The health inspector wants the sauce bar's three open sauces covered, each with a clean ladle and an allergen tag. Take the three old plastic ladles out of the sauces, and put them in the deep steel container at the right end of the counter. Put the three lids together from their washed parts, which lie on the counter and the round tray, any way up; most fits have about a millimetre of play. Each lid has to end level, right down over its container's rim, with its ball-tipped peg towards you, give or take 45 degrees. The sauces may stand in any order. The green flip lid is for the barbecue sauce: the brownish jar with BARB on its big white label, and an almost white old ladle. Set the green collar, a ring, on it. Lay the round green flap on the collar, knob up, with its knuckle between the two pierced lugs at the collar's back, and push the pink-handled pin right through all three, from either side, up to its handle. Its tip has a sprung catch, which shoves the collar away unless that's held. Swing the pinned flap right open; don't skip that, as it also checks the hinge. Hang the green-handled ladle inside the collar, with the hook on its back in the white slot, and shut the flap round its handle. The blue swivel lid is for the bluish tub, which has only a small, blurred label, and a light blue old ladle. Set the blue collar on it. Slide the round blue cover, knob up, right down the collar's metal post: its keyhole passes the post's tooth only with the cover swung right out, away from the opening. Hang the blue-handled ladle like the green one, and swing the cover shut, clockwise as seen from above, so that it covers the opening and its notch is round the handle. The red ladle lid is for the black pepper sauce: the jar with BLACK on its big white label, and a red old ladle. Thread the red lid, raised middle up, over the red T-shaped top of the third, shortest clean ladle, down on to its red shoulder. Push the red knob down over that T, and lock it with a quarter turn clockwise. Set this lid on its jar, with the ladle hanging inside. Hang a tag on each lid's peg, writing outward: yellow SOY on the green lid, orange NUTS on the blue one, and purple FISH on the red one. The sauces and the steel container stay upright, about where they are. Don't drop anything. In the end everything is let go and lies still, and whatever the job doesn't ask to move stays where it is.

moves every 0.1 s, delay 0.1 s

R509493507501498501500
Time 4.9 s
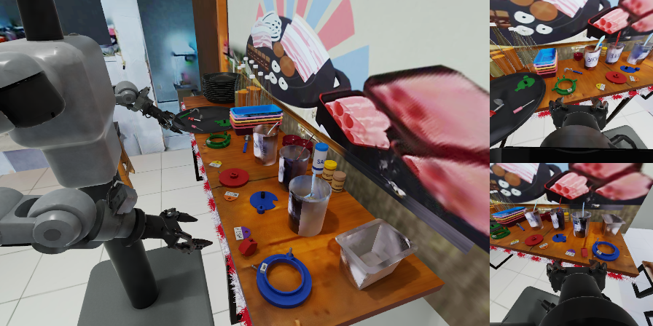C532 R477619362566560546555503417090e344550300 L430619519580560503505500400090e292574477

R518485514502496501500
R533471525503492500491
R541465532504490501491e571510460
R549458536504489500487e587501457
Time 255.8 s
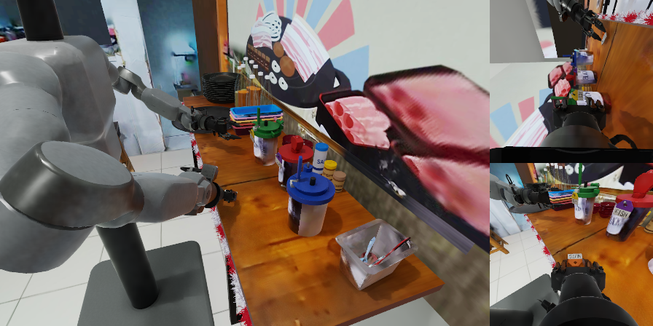C532 R486639427521564574596501472049e450539296 L498610495583499445501600499058e357568544

R501464493500488492490
R498472491499482490490
R499481487496480489490
R503483487495478487490
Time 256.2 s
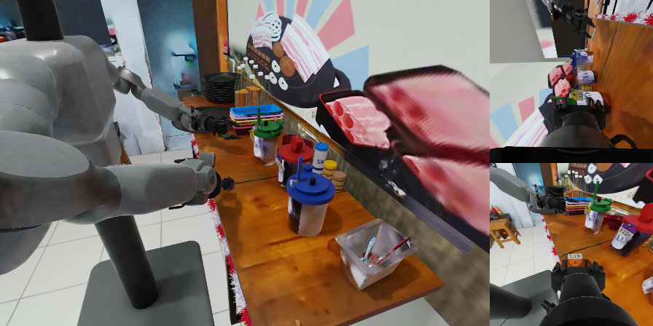C532 R483629424511564576599492493049e445535292 L498610495583499445501600499058e357568544

R507483488493479486490
R512484489491480486490
R513483492489480485490
R515483493488481484490
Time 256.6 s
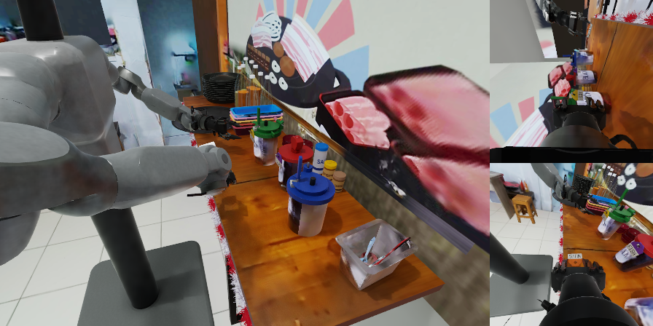C532 R484625418499573569594477526049e445532291 L498610495583499445501600499058e357568544

R515482495488481484490
R515483496487481484490
R516483497487481484490
R515483497487481484490
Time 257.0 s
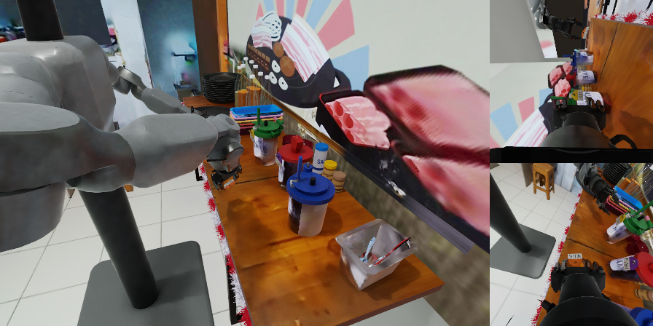C532 R490620413500587550574466558049e450528295 L498610495583499445501600499058e357568544

R515483497487482484490
R515483497486482484490
R516484497486482483490
R516485497486482483490
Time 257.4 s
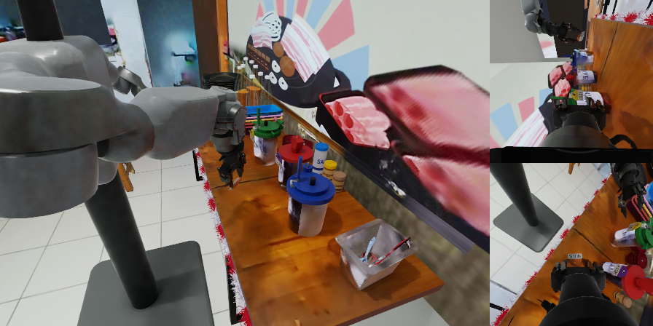C532 R497615410511594532549467581049e457524301 L498610495583499445501600499058e357568544

R516486496485483484490
R518486497485483483490
R521486498484484482490
R522486497484486481490
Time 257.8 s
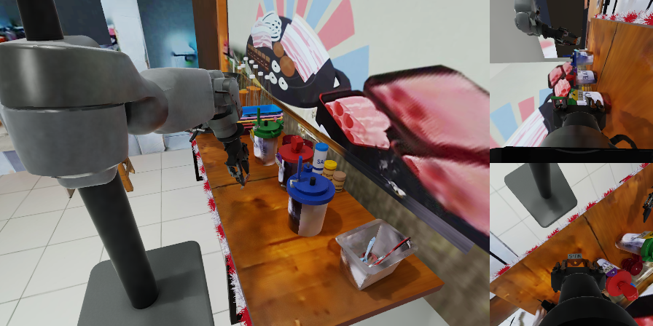C532 R505610407529595514522479595049e463518308 L498610495583499445501600499058e357568544

R527486500485489480490
R531487500485491479490e517475530
R532490501487493481490e516475531
R533490501489494483490
